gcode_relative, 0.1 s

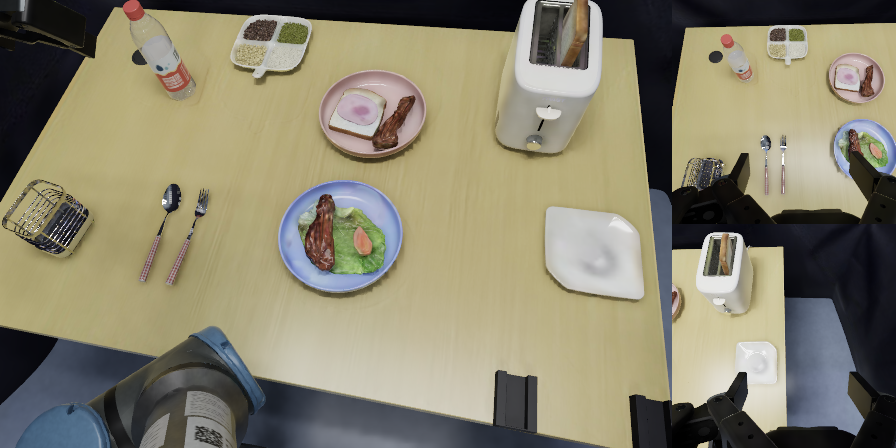R 369 -394 432, 49 0 -87, -2 -100 -1, 88. L 375 385 434, 49 -1 -87, -1 -100 0, 88. Camera 64 0 750, 43 17 -89, 19 -98 -9

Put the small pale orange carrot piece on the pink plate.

T1 G91 G1 X0.5 Y6.2 Z-4.1 A-0.1 B0.4 C0.4 S82.6
T2 G91 G1 X0.1 Y-0.9 Z-3.5
